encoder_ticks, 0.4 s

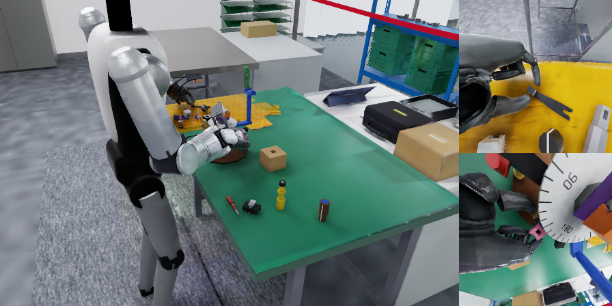R joints -19 -5 40 -72 25 5 13, 397 -27 75, 1 66 -75, 100 0 2, 11, tips 61 135 57, 40 126 139, 26 99 68, 2 107 72, -20 113 68. L joints -18 14 20 -54 -26 0 19, 445 502 25, 55 -32 -77, -51 -86 0, 24, tips 49 -126 86, 6 -129 146, -8 -97 68, -29 -99 69, -49 -97 67. Camera -161 -1176 768, 38 77 -51, 90 -44 0
1828,1991,2500,1233,2337,2100,2199,11,61,135,57,40,126,139,26,99,68,2,107,72,-20,113,68,1839,2202,2273,1431,1747,2052,2265,24,49,-126,86,6,-129,146,-8,-97,68,-29,-99,69,-49,-97,67

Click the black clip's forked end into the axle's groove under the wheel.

1828,1991,2500,1233,2337,2100,2198,0,61,135,57,40,126,139,26,99,68,2,107,71,-20,113,68,1839,2202,2273,1431,1747,2052,2264,0,45,-127,77,7,-122,142,-8,-97,68,-29,-99,69,-49,-97,67
